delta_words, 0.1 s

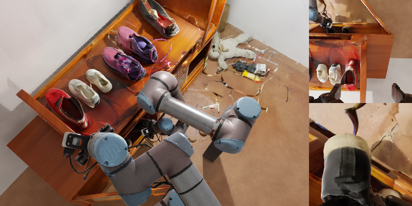R -42 1721 578, -37 91 19, -11 15 -98, 13. L -216 870 248, -38 87 31, -61 1 -79, 88. Camera 1871, 0 91 41, 100 0 0

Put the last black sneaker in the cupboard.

R left 79 down 27 away 28 tipaway 2 cw 17 tipleft 12 close 12 L open 1
